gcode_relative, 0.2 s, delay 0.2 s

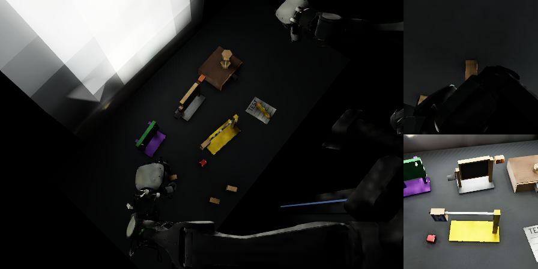R 410 -369 191, 9 18 -98, 89 -46 0, 29, tips -48 -99 66, -48 -44 71, -30 -74 2, -42 -74 -12, -52 -71 -29. L 405 297 47, -32 -48 -82, 83 -55 0, 29, tips 11 -97 78, 11 -42 79, 18 -73 14, 36 -72 6, 55 -70 -2. Camera 239 317 1011, 19 -21 -96, -76 -65 0

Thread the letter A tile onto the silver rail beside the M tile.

T1 G91 G1 X0.0 Y0.0 Z0.0 A0.0 B0.0 C0.0 S35.3
T2 G91 G1 X-1.1 Y-0.3 Z-4.5 A0.0 B0.0 C0.0 S36.1
